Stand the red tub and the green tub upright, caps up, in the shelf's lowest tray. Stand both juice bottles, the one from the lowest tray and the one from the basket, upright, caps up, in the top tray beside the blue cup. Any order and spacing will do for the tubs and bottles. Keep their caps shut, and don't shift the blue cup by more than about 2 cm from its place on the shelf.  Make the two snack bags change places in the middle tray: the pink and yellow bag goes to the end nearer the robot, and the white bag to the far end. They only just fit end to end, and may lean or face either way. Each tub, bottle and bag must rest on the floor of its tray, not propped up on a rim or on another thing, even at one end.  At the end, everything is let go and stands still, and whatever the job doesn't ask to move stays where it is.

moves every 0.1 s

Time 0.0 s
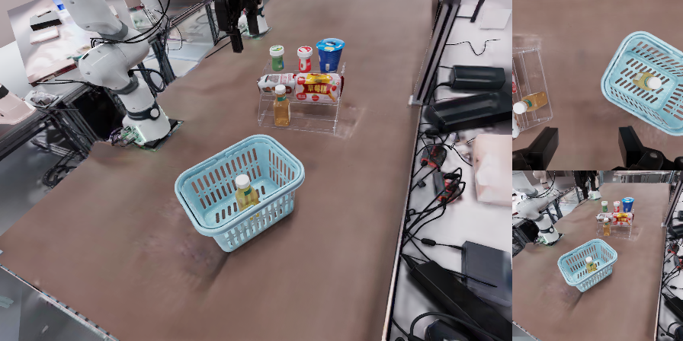C548 R487574416504600501455503411062e380516473

R505505511500497499500
R510510522500494498500
R513514531500493497500
R512514531501492497500
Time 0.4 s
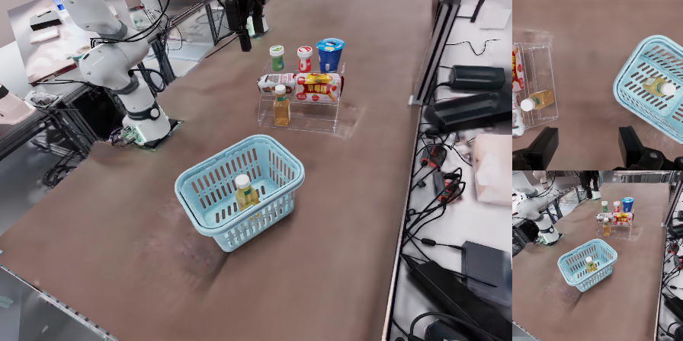C548 R492578425506600502463504407062e379516475

R512513530501492497500
R514514530501492498500
R514514531500492497500
R513513530500492497500
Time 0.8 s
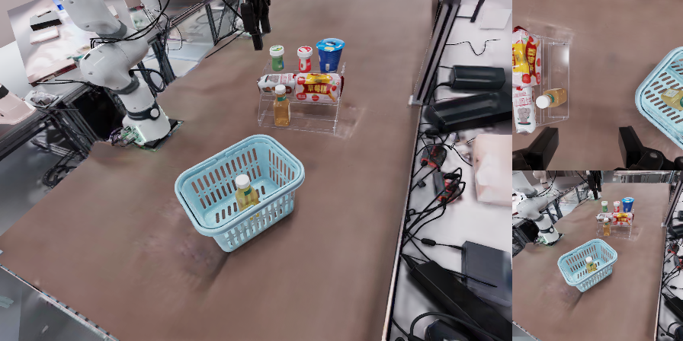C548 R497584438509600503474506404062e378516477

R512513530500493497500
R513513531500493497500
R514514530500492497500
R513514530500492497500
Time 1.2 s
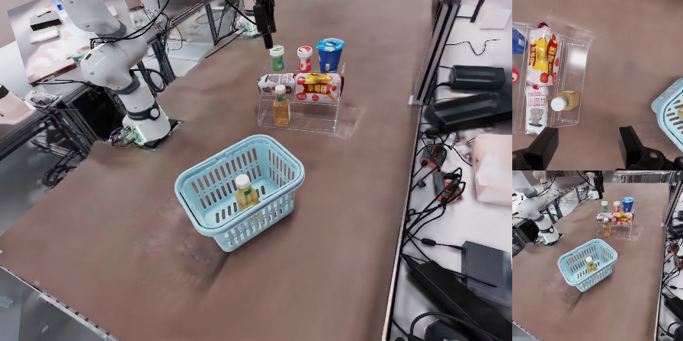C548 R503589450512599504486506401062e378516479

R513513530500492497500
R514513530500492497500
R514514530500492497500
R514514530500492497500
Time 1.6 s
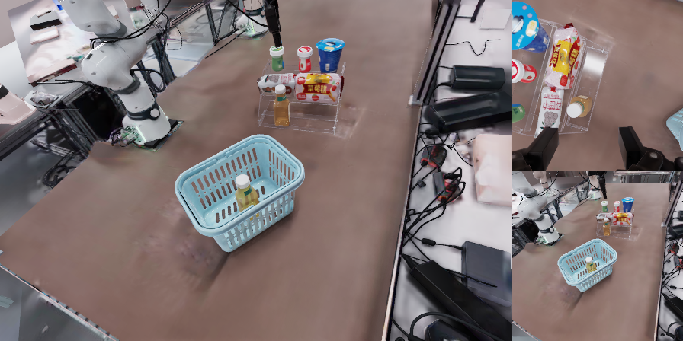C548 R508595463515599506498506400062e379516480

R514514530500493497500
R514514531500493497500
R514514530500492497500
R514514530500492497500
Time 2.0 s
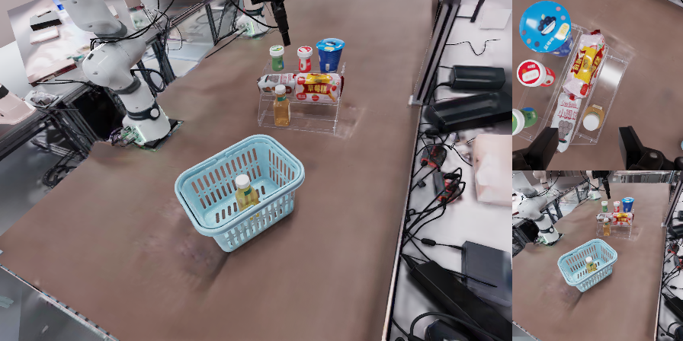C548 R514600476518598507510506401062e382516480

R514513530500492497500
R514514530500492496500
R514514531500493496500
R513514530499493497500
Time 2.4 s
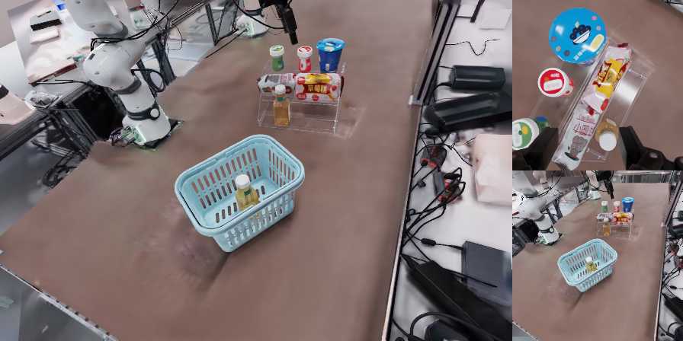C548 R519605487522597509520505402062e385517481

R514513531499492497500
R514512528499493497500
R509507516500496498500
R507506513499497498500
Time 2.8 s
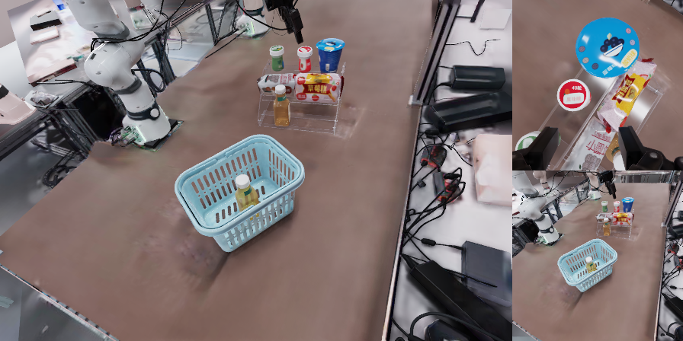C548 R523610498524597510529503404062e390518481

R508505513499496498500
R508508518500496498500
R507507513500497499500
R505502505
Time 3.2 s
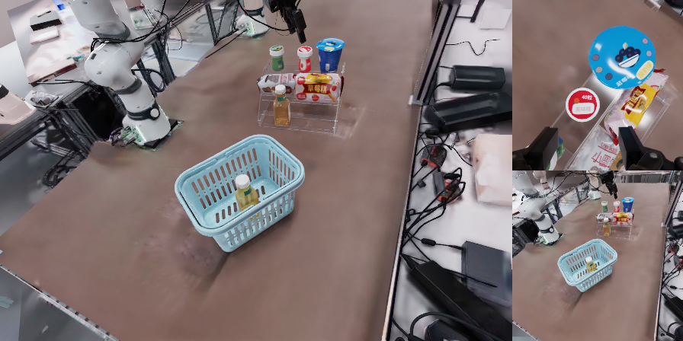C548 R526613504525596511534502406062e392519481

R504501506499498499500
R504502506
R504503507500498499500
R504503506
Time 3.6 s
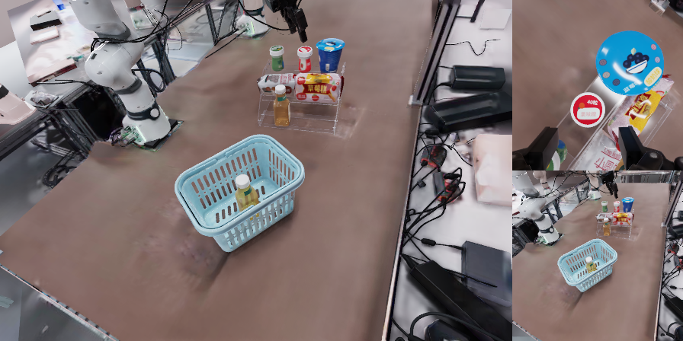C548 R527614506526596511536501407062e394519481

R504502505
R503503507500498499500
R503502505
R502501502
